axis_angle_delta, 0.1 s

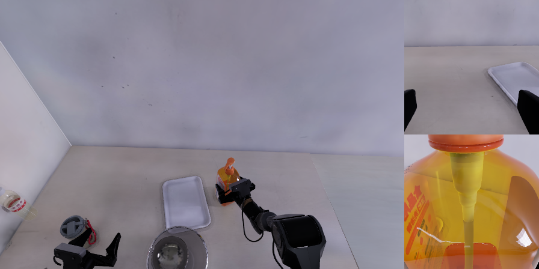R 438 -150 133, 85 46 -27, 47 -88 -1, 100. L 174 274 199, 96 -14 -24, -13 -99 4, 100. Camera -43 -63 905, 70 4 -71, 5 -100 0

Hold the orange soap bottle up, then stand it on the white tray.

right position: -0.1 0.1 -0.1; rotation: -0.74 0.46 -0.48 0.4
